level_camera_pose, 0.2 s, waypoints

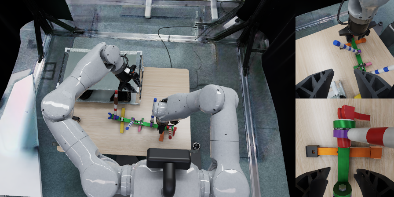R 75 1225 346, 0 100 0, -19 0 -98, 41. L -56 1000 471, 48 85 -24, -46 1 -89, 31. Camera 1304, 0 92 38, 100 0 0
R519806337500600500481500402041 L486750368548585476454501411031

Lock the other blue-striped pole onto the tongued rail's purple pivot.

R519807337500600501481501402043
